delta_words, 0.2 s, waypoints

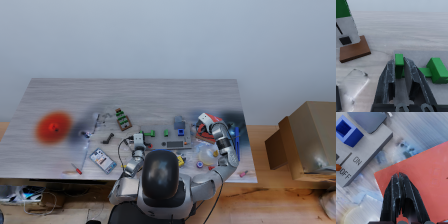R 177 989 447, -39 86 33, 72 6 69, 0. L -174 1000 431, -3 27 96, 100 0 3, 11. Camera 1049, -2 87 50, 100 2 0

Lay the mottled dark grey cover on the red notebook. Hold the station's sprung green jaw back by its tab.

R left 53 up 13 away 8 tipaway 16 cw 14 tipleft 7 open 53 L right 0 close 11
